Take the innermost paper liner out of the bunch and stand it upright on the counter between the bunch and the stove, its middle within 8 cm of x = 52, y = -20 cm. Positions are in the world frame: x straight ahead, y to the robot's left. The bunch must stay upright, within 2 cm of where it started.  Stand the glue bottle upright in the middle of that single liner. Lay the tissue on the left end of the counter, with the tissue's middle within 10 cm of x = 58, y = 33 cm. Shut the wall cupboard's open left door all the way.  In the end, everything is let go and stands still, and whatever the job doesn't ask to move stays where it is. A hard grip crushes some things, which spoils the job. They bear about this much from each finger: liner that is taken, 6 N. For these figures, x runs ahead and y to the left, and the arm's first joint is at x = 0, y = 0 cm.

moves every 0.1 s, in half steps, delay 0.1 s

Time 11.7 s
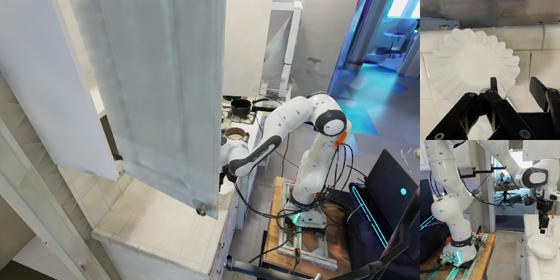C537 R517739453503599510466511407048e616612441

R496498500
R496498500
hold
hold
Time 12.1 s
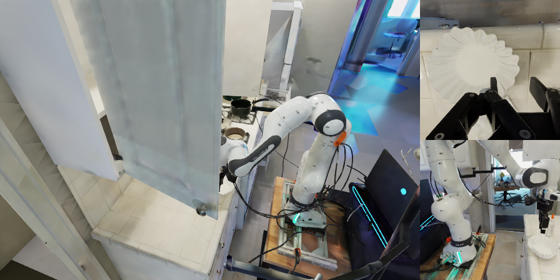C537 R516739453503599510466511407048e616612441

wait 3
R505522508494506501500
R508546515488512503500
R508566515487512505500
R510576515487510505500
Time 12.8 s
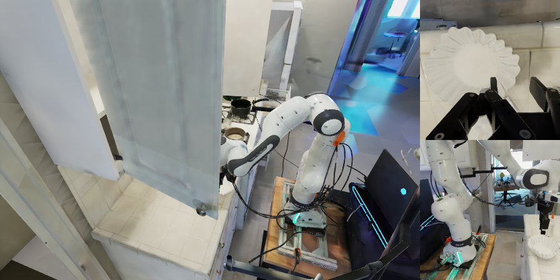C537 R516742454503600508463508407048e614613442

R509578507488504505500
R506574501490502505500
R504562498492500505500
R501552494494498503500
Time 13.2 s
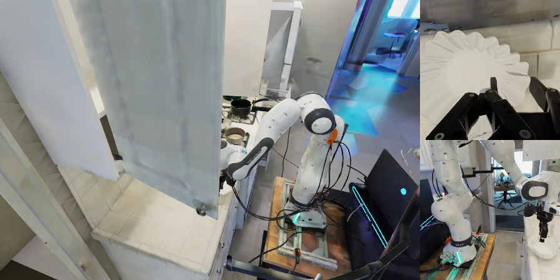C537 R516753455501600502459503409048e608614445

R497532488
R494518485
R490506481
R485500475
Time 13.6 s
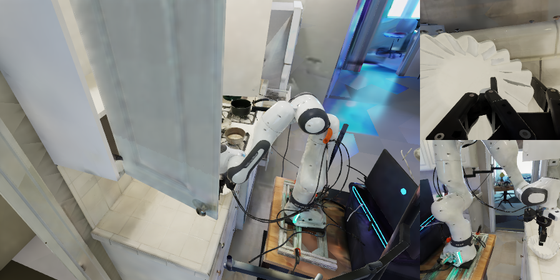C537 R516758453501600501460501409048e603615447

R483498472
R485498471
R485500471
R485500471
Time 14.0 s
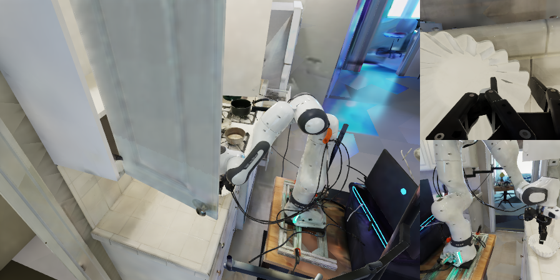C537 R514758450501600500461501408048e602616446

R485502471
R487502471
R487502475
R490502479
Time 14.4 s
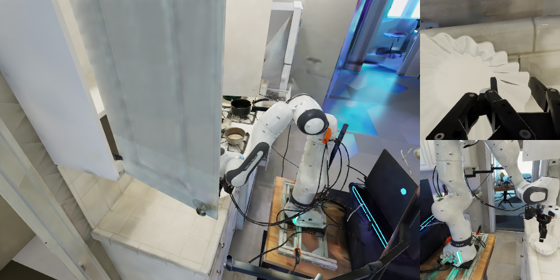C537 R512758447500600500461500408048e601616446

R492500485
R497500490
R500482496504502500500
R502462500506502497500
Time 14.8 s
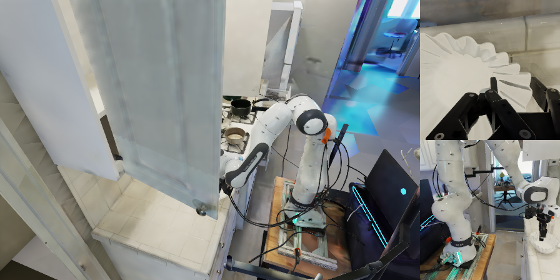C537 R511758445500600500461500408048e600616446

R504438502510502497500
R509420505512502495500
R508406503517502494493
R510402501523504491493
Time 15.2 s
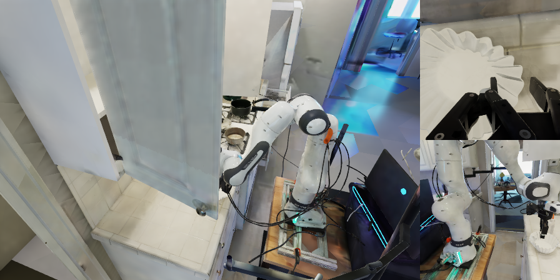C537 R510752445502600501460502408047e602616445

R508410495527506491486
R503424492527508491491
R504448496521506494493
R506470501513504495500
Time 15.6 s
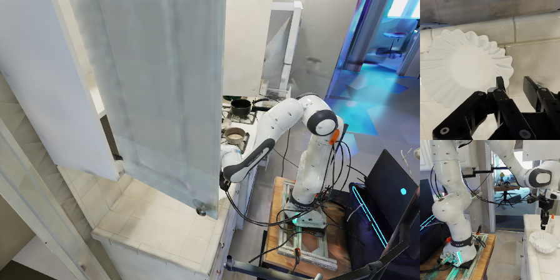C537 R509740443506599511459512410032e607614442

R509484509510502497500
R509490513508502497500
R509492511508502499500
R509492511506502499500
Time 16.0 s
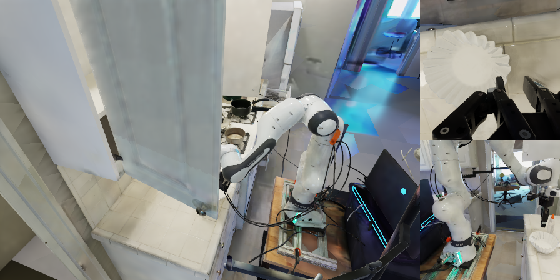C537 R509739442507599513458515411032e608614442

R507492507
R507492505
R504494504
R504496502
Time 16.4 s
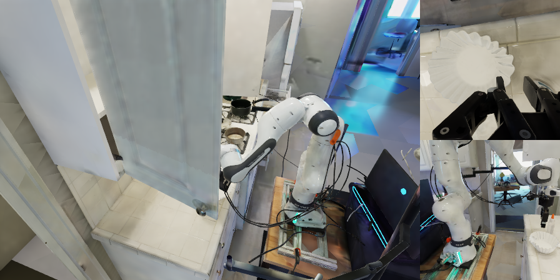C537 R509738443508599515457517411032e608614442

hold
hold
R502502502
R504504502
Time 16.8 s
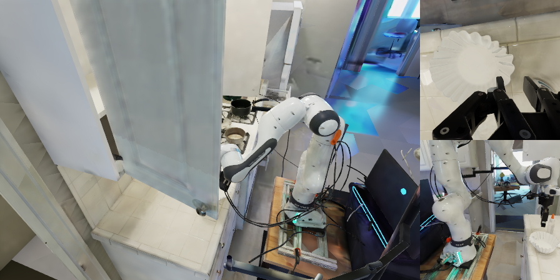C537 R509737443507598516457517411032e609614441

R502502502
hold
hold
hold
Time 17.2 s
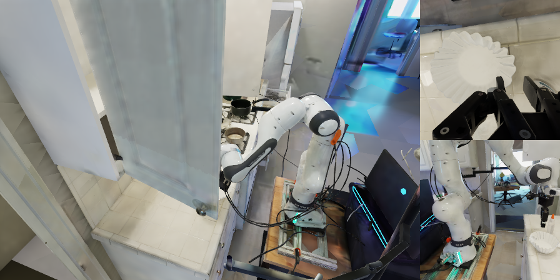C537 R510738444508598516457518411032e609614441

hold
R498520500500502502500
R496540500502506504500
R492558501503510506500
R488572499503512508500
R488564503501510506500
R491550507498508504500
